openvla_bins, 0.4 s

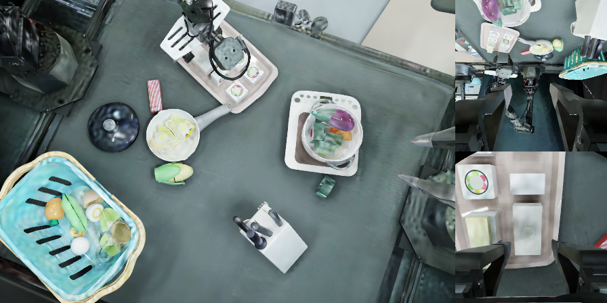R -67 -223 755, -1 18 98, -71 70 -13, 46. L 255 12 472, -75 -20 63, -36 92 -15, 46. Camera 757, -1 -18 -98

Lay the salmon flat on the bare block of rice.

69 160 110 128 141 200 183 128 127 128 128 128 129 182
